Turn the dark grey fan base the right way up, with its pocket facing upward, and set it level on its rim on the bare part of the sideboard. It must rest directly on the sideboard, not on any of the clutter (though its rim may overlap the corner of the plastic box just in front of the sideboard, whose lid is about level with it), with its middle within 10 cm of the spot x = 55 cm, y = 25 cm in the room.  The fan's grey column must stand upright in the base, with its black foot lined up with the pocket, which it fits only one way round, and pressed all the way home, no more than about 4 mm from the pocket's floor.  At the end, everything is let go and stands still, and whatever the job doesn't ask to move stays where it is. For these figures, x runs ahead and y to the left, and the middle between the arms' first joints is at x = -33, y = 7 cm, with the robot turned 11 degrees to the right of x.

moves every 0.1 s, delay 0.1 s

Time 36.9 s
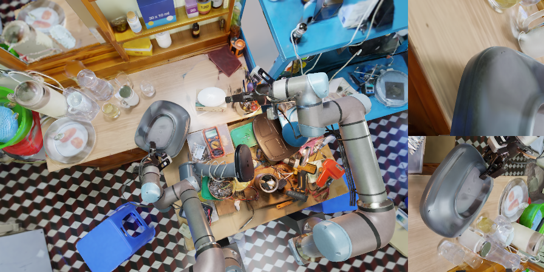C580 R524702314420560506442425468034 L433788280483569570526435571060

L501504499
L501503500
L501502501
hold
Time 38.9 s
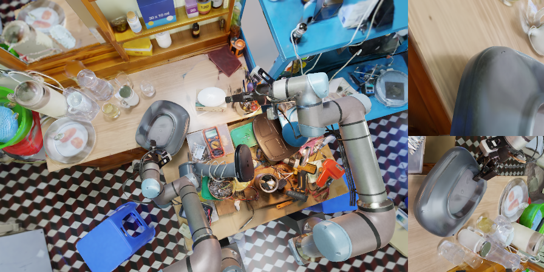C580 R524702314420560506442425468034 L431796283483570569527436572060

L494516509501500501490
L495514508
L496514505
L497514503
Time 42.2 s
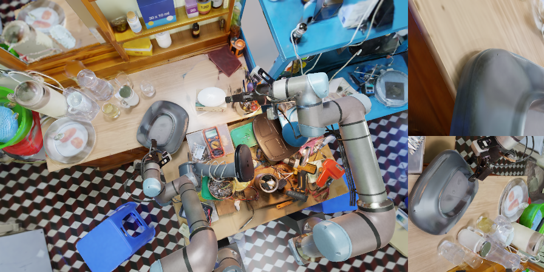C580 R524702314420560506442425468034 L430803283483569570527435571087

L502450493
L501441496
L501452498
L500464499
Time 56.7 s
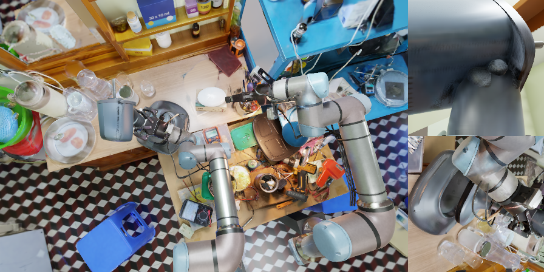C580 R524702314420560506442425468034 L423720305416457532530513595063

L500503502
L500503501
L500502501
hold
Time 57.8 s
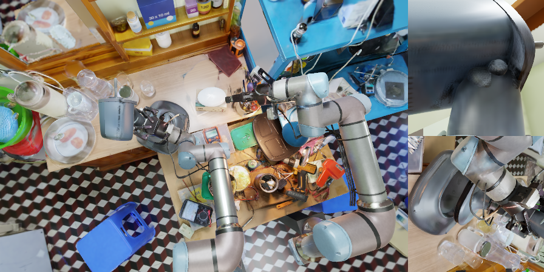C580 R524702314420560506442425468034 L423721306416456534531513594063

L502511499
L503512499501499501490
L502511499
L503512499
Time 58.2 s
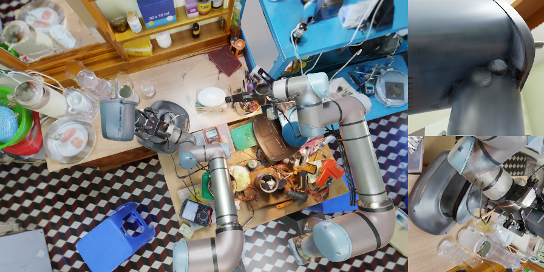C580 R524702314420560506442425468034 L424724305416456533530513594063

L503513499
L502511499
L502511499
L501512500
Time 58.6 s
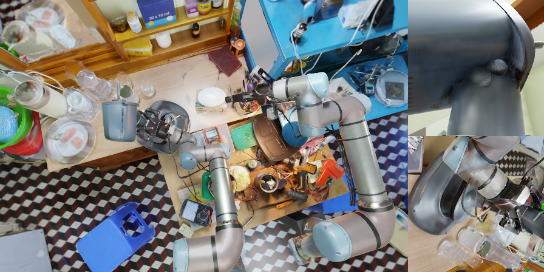C580 R524702314420560506442425468034 L424727305416455532530513595063

L504511499501499501490
L507510498501499503490
L510508497502499504490
L513506496502499506490
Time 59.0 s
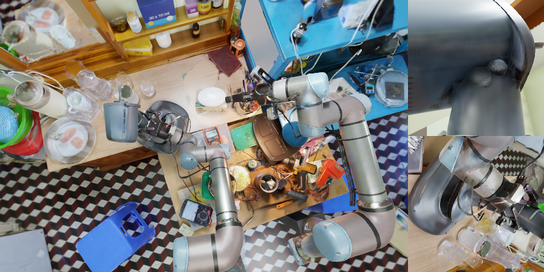C580 R524702314420560506442425468034 L425730305417454531529512595063

L511504496502500505490
L512503496502500506490
L513503495502500506490
L511502496502500505490
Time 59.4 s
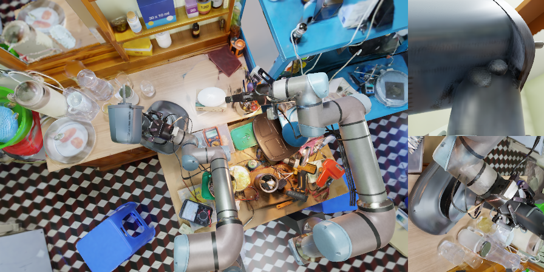C580 R524702314420560506442425468034 L428731304419450530528512595063

L512503496502500505490
L513503496502500506490
L511503497502500505490
L512504496502500505490
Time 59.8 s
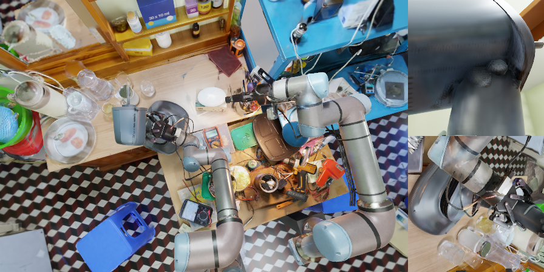C580 R524702314420560506442425468034 L430731303421447529527512595063

L513505496502500505490
L511504496501500504490
L511505496501500505490
L512506496501500505490
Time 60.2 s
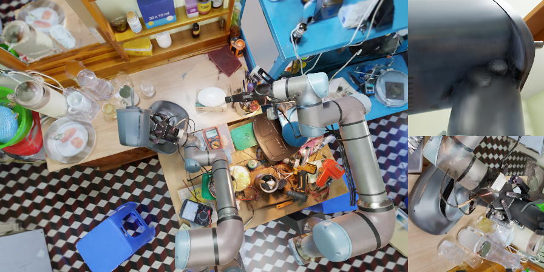C580 R524702314420560506442425468034 L433732302423443528527511596063

L510505497501500505490
L511506497502500505490
L511506496502499505490
L512506496502499505490
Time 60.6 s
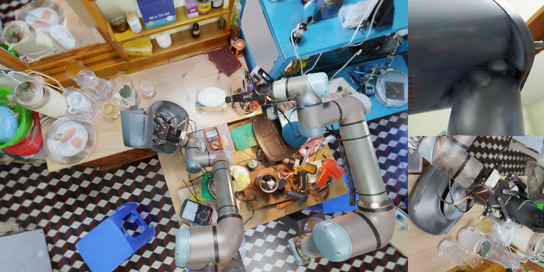C580 R524702314420560506442425468034 L435733301425440528526511596063

L510505497501500504490
L507505498501500503490
L504506499
L503506499
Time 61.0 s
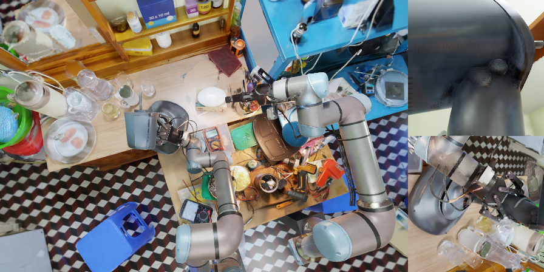C580 R524702314420560506442425468034 L437735300427437527526511596063

L502507500
L501507500
L500508500
L500508500
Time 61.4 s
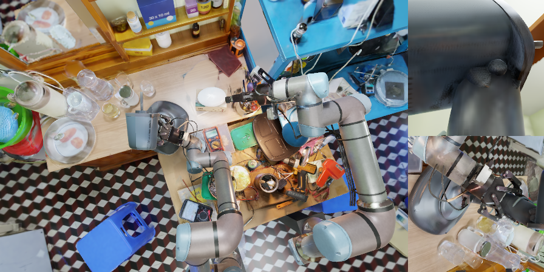C580 R524702314420560506442425468034 L438736300428436526526510596064

L500509500
L500510500
L500511500
L500500500500500500490
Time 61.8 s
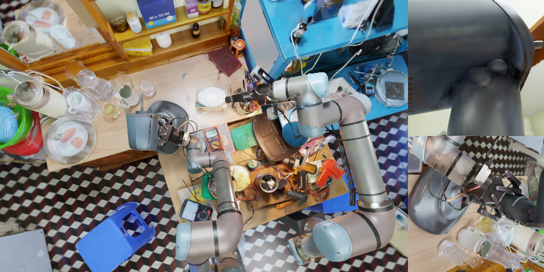C580 R524702314420560506442425468034 L438736300428436526526510596063

L500500500
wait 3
L500500500500501500490
L500500500500502500490
L500501501
L500501500500503500490
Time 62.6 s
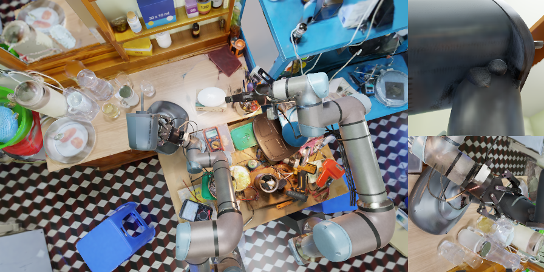C580 R524702314420560506442425468034 L438737300428436526527510596063

L499501500
L499502500
L499502499
hold
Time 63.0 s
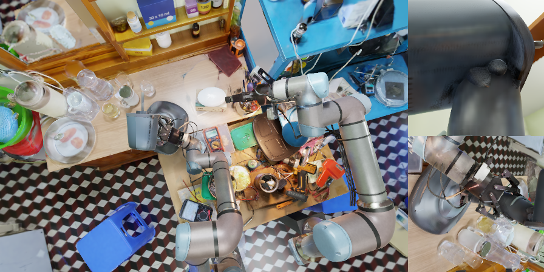C580 R524702314420560506442425468034 L438738300428436528528510595063

L500501499
L500502500
L500503500
L500504500
L500505500
L500506500
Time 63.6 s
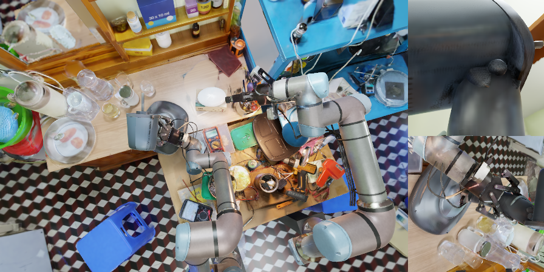C580 R524702314420560506442425468034 L438738300429436528529510595063

L500506500
L500507500
L500507500
L500507501
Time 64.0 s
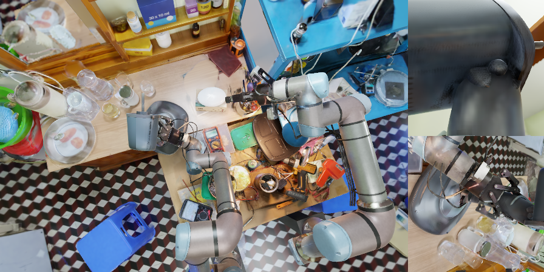C580 R524702314420560506442425468034 L438738300429435528529509595063

L499507501
L499507501
L499507501
L499507501
L499507501
L499507501
L500508501
L500509501
L500509501
L500510500
L500511500
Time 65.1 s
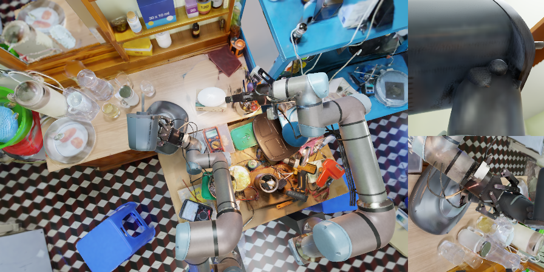C580 R524702314420560506442425468034 L438738300429435527529508595063

L500511500
L500511501
L500511501
L500511502
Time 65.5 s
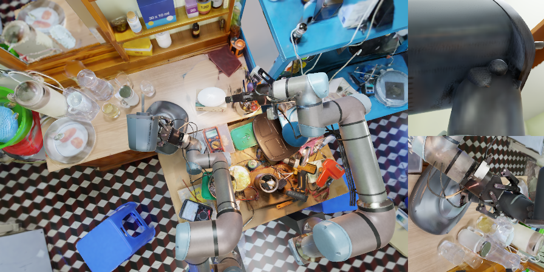C580 R524702314420560506442425468034 L438738299429435527529508595063

L500511502
L500511502
L500511502
L500511502
L500511502
L500505501498500500524
L499499501499500500524
L499499501499500500524
L499499501499500500524
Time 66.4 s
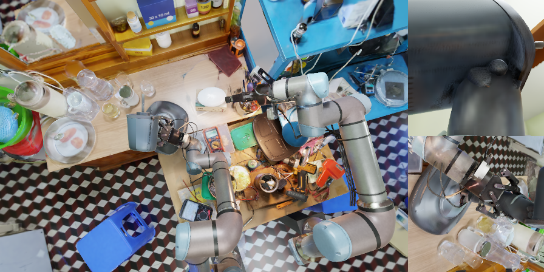C580 R524702314420560506442425468034 L438738300429435527529508595065

L500499500499499498523
L502498498499499496506
L506498497498499494500
L510498496498499493500
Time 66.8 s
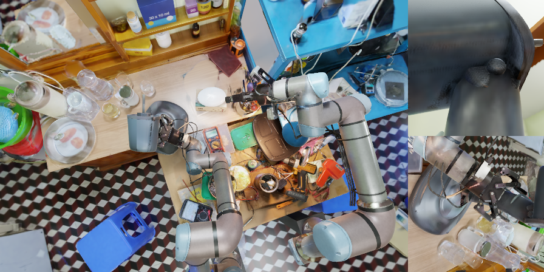C580 R524702314420560506442425468034 L438737299428436528529509595087

L515498495497499493500
L518498493498499493500
L519498493498499494500
L520498493498499495500
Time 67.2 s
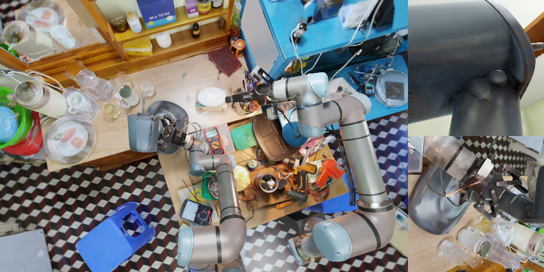C580 R524702314420560506442425468034 L441736298425441528529509595087

L521497492498499496500
L522497492499499496500
L521497492499499497500
L521496492499499497500
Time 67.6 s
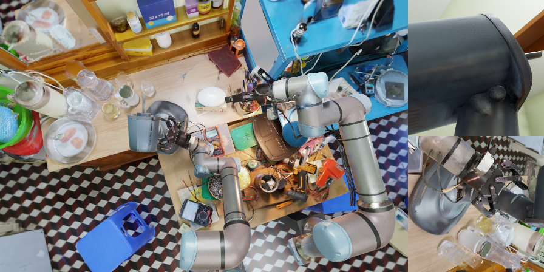C580 R524702314420560506442425468034 L447735296422444529529509595087

L521495492
L521493492
L521493492499500498500
L519494493
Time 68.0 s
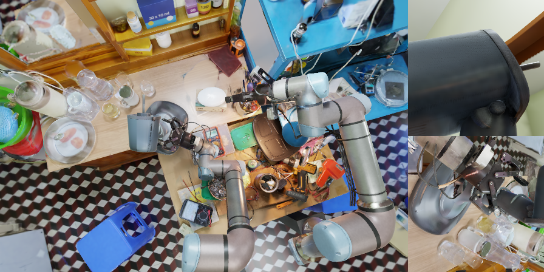C580 R524702314420560506442425468034 L451734294421445529529509595087

L519493493
L518492494
L518492494
L517492494500499498500
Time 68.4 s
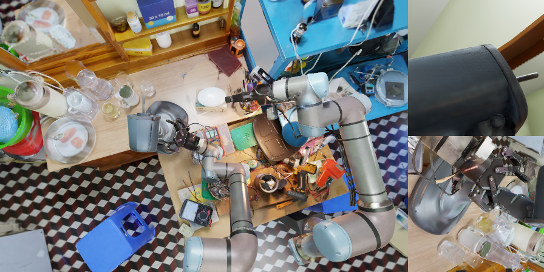C580 R524702314420560506442425468034 L455731293421446529529509595087

L516492494
L515493495
L511495496
L519488493
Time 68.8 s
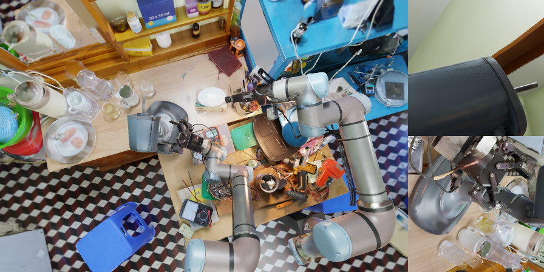C580 R524702314420560506442425468034 L460729291420447529529508595087

L528480490
L525482491
L520486493
L512493496
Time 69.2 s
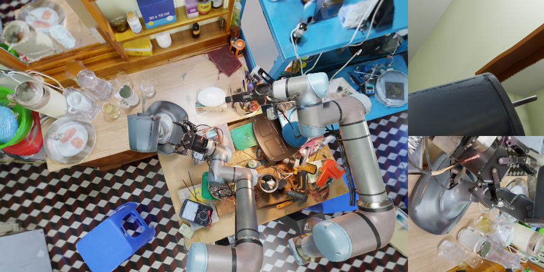C580 R524702314420560506442425468034 L464725289420447529529508595087

L506497498
L503500499
hold
hold
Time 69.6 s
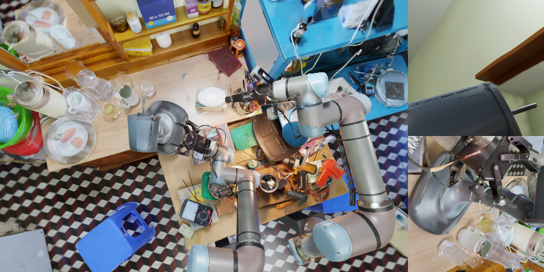C580 R524702314420560506442425468034 L466724288420447529529508595087

hold
hold
hold
hold
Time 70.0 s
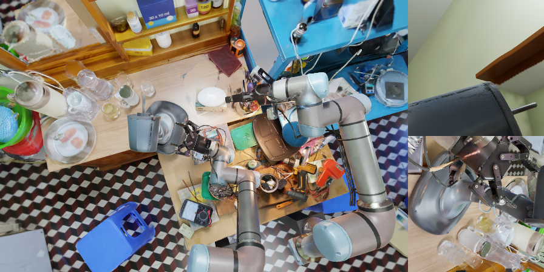C580 R524702314420560506442425468034 L467724288420447529529508595087

L498502500500500499500
L492505500502499495500
L484510499505498489500
L476517499509497482500
L468524499514496475500
L464534500518496468500
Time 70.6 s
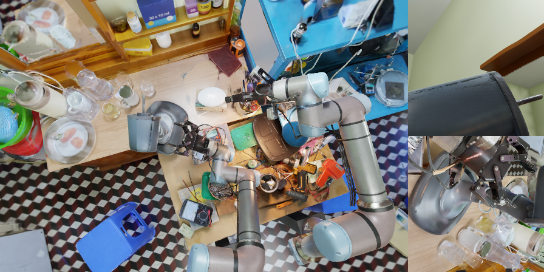C580 R524702314420560506442425468034 L463727288414455525527501596087

L463543502521496462500
L465552506524496457500
L472560512527496453500
L481565519529496451500
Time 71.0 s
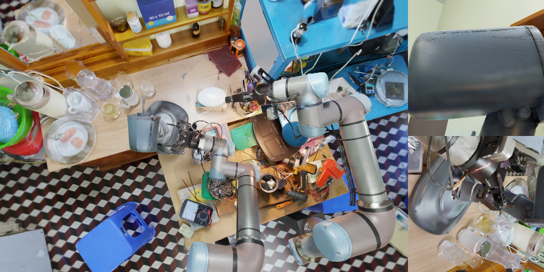C580 R524702314420560506442425468034 L455736288404477517522480595087

L492568526530497449500
L503567534530498449500
L514563541529499450500
L523556546528500452500
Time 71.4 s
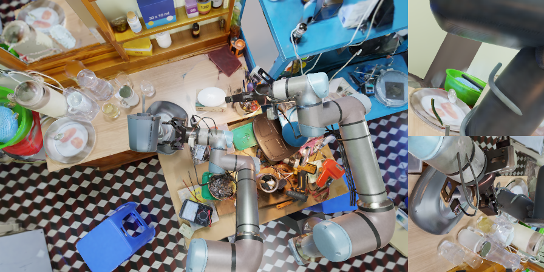C580 R524702314420560506442425468034 L451752294402515513504451587087

L530548548526500455500
L534539548524501459500
L534529544521501464500
L531521538517501471500
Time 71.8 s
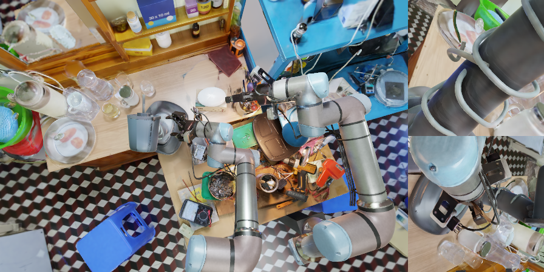C580 R524702314420560506442425468034 L458765304414547520482436575087

L524513528512501479500
L516507518508501487500
L509503511505500492500
L504501506503500496500
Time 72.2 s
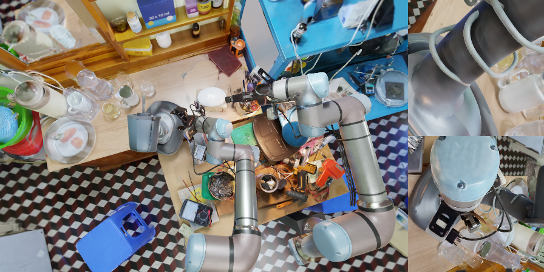C580 R524702314420560506442425468034 L464769312425561527470433568087

L501500503
hold
hold
hold
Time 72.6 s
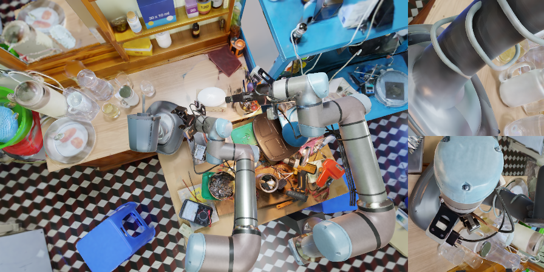C580 R524702314420560506442425468034 L465769313427562528468432567087

L498501501500499500460
L496502501500499500460
L493505502499498499460
L491507503
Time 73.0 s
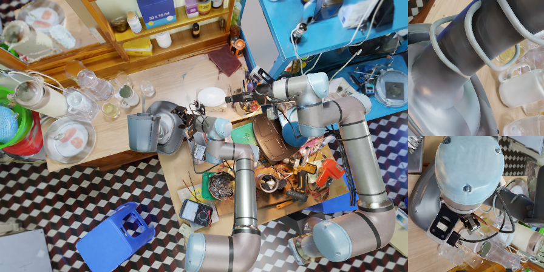C580 R524702314420560506442425468034 L464769313427562528468432566082

L490508503499498498460
L489508503499498498460
L489509504499497498460
L488509504499497497460
